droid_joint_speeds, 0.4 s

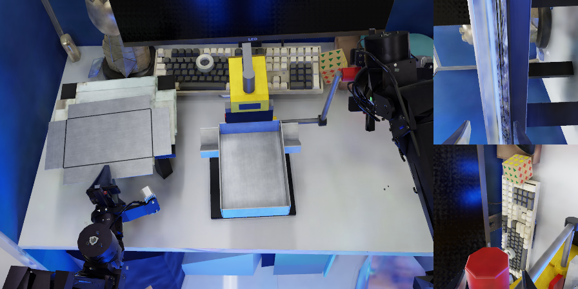R joints 11 121 140 -58 7 97, 563 -219 315, 76 0 -65, -65 0 -76, 40. L joints -9 110 35 77 -13 92, 472 277 145, 100 8 0, 0 1 -100, 32. Camera 3 3 1011, 52 5 -85, -2 -100 -7

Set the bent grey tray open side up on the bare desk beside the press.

[0.05, -0.39, -0.49, 0.07, 0.01, -0.15, 0.38, 0.00, 0.00, 0.00, 0.00, 0.00, 0.00, 0.64]
